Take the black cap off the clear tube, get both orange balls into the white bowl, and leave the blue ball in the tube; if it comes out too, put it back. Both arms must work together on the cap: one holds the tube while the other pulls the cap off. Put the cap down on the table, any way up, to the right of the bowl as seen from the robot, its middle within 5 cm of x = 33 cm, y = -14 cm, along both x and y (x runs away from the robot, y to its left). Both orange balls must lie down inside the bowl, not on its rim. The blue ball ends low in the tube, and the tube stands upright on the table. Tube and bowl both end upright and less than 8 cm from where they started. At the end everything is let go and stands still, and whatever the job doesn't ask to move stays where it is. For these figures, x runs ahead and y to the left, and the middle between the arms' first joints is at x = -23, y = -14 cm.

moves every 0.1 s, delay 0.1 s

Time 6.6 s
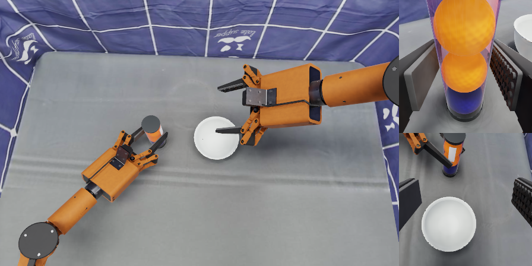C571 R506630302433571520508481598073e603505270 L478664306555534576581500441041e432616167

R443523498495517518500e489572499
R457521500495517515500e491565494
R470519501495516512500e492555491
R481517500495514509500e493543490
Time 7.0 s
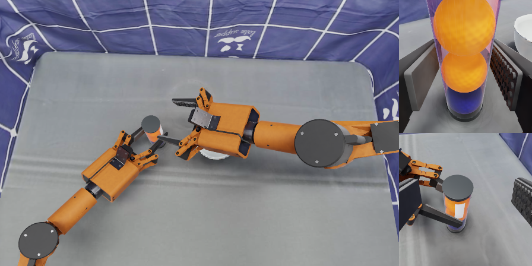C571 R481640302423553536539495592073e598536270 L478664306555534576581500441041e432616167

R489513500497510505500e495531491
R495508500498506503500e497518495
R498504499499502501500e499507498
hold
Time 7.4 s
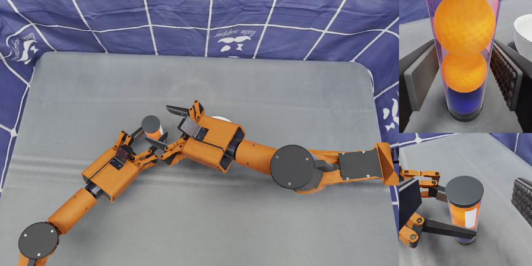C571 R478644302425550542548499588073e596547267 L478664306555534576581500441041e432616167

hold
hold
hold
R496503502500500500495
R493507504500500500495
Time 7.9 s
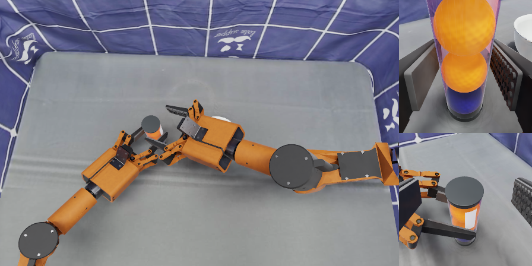C571 R478644303425550542549499587072e596548266 L478664306555534576581500441041e432616167

R491509504500500500490
R491509503500500500493e497517493
R491509502e498518493
R490509503
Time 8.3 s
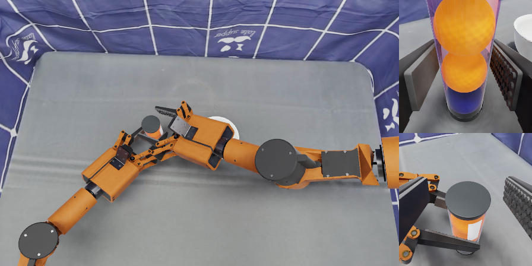C571 R473648304424550542548499588062e593553264 L478664306555534576581500441041e432616167

R494505502500500501495
R498501499500500501495
R500500500500500500490
R500500500500500500490
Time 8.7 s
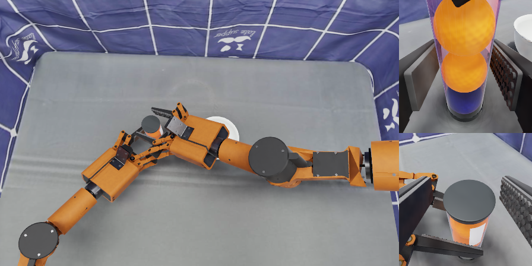C571 R472649304424550542548500588055e593556263 L478664306555534576581500441041e432616167

R500500500500500500490
R500500500500500500490
R500500500500500500490
R500500500500500500490
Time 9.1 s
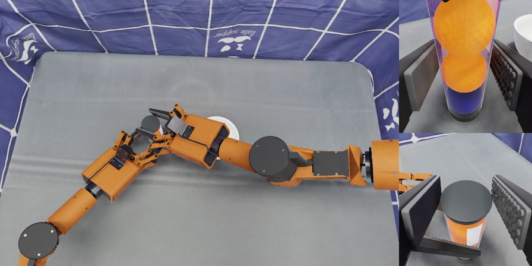C571 R472649305424550542548499587044e593556263 L478664306555534576581500441041e432616167

R500500499500500500495
R500500500500500500495
R500495500500500500495
R500490500500500500505
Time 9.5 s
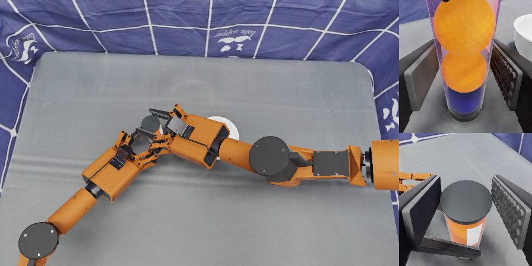C571 R472649305424550542549500587044e593554263 L478664306555534576581501441041e432616167

R500483500
R500478501
R507476503
R515475505
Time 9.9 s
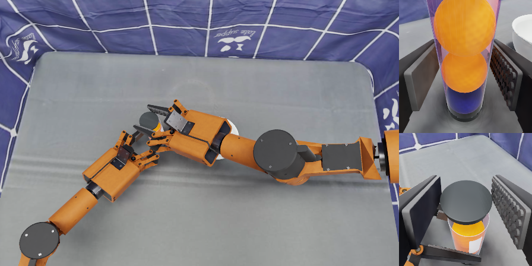C571 R472640303424550541548500588044e596547266 L478664306555534576581500441041e432616168

R525476508e530482510
R532477511e536483510
R520487507
R505496504
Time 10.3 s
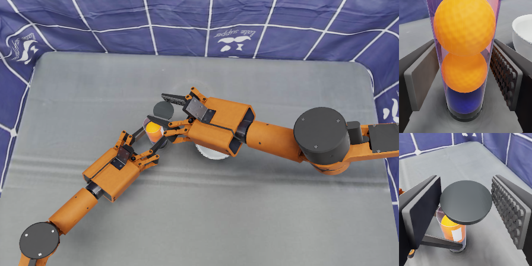C571 R482632307424550542548500588044e604540270 L478664306555534576581500441041e432616168

hold
hold
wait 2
R502503500e499498500
R506509501499501499500e498498500
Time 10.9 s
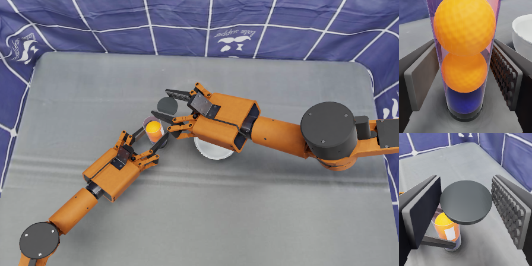C571 R483632308424550542549501587044e605539270 L478664306555534576581500441041e432616168

R512516502498500497500e498497500
R518523503497500497500e498496501
R524528504497500496500e496496501
R528531505497500495500e495496501
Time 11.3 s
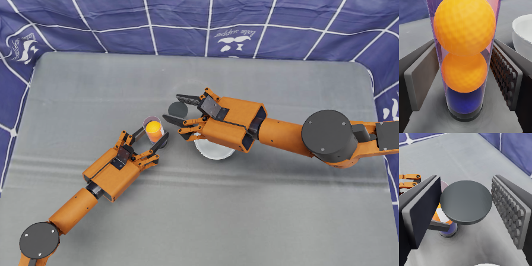C571 R491642309427555540550503587044e603538270 L478664306555534576581500441041e432616168

R532531508497501495500e495496501
R535531510497500494500e494495501
R537529512496500493500e494494501
R538526514497500492500e494494501
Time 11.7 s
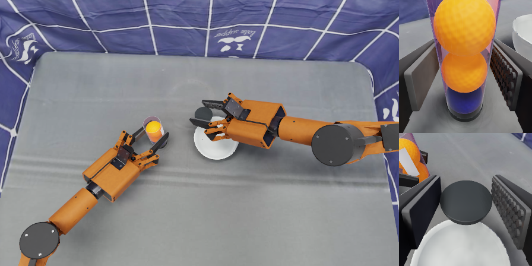C571 R504654312432562538551504586044e601536271 L478664306555534576581500441041e432616168

R538522516498501493500e493494501
R536518516498501493500e494495500
R531513515499500493500e495495500
R525509514499501495500e495496500
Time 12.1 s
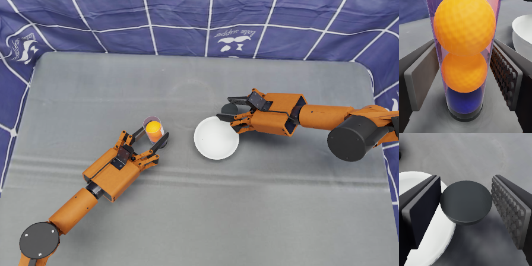C571 R521663320440572537554502584044e599534271 L478664306555534576581500441041e432616168

R518506510499501496500e496497500
R511503506e498498500
R504501502e499499500
hold
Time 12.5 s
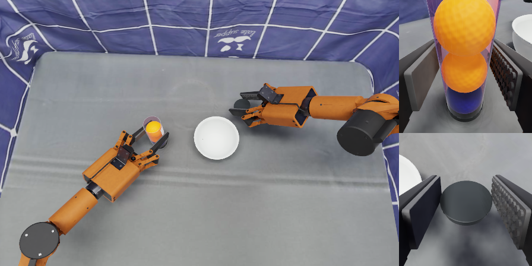C571 R526665323443574536555501584044e598533271 L478664306555534576581500441041e432616168

hold
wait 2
R500506500
R500511500
R500513499
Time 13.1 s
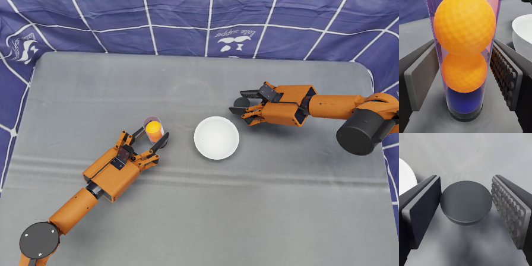C571 R526667324443574537554500584044e598535271 L478664306555534576581500441041e432616168

R500514499
R500513500e511517498
R501513499e513518498
R501513500
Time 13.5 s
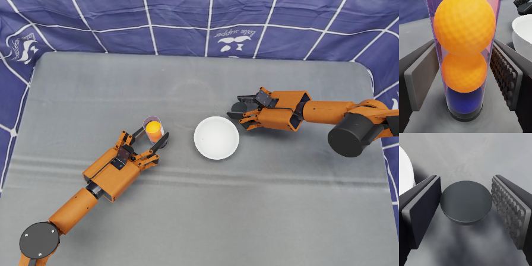C571 R526672324443574536554500584044e600542270 L478664306555534576581500441041e432616168

R500513500
R500513499
R501513499
R501511500e508514496
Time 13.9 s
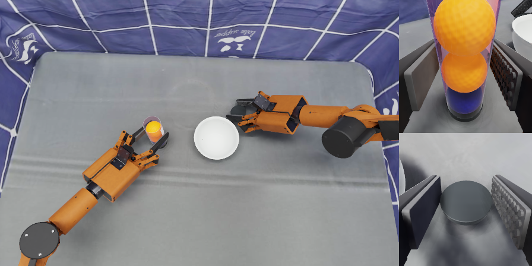C571 R526678323443574536554500584044e602548268 L478664306555534576581500441041e432616168

R500508500e507511497
R501503500500501500514
R500501499500500500509
R500500500500500500506
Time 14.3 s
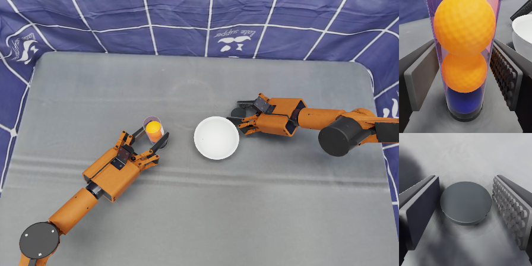C571 R526680324444574537555500584049e603551267 L478664306555534576581500441041e432616168

hold
hold
hold
R500484500
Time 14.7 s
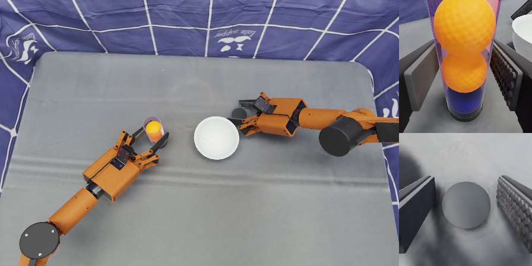C571 R527680324444574537555500584053e603549268 L478664306555534576581500441041e432616168

R500468500
R497462496502504501495
R494461490503508503495e483457505
R491461484503508503490e488462502
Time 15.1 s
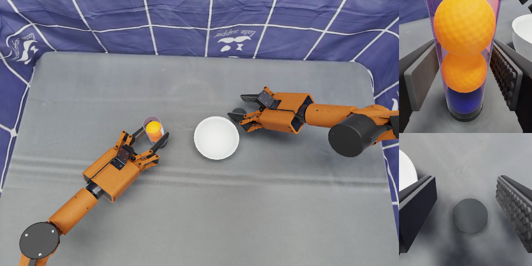C571 R524665320444572541558499581048e597534270 L478664306555534576581500441041e432616168

R491462481503510503490
R489462477504509503490
R488463475503508503490e493476498
R487462475503509503490e499482499
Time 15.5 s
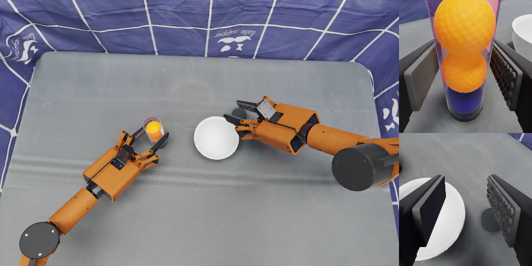C571 R520649310447567552569499573033e591521270 L478664306555534576581500441041e432616168

R488462473503510504490
R493479484502505502490
R498496497500501500492
Re505502501
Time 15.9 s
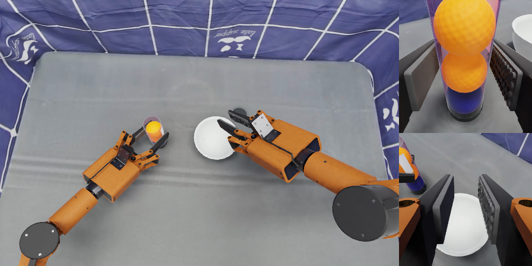C571 R517639303449564558575500566018e589516269 L478664306555534576581500441041e432616168

Re505503502
hold
hold
hold
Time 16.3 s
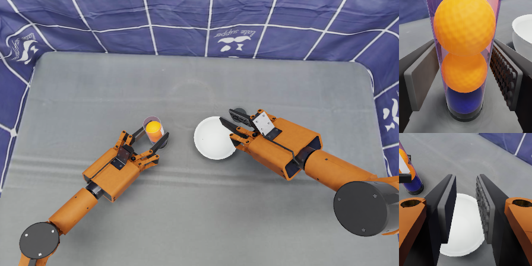C571 R517639304450564558575499566017e590516269 L478664306555534576581500441041e432616167

L503489502503501503490
L506478504505502506490
L517476511508503510490
L526477518510504513490
L517486512506503508490e509501508
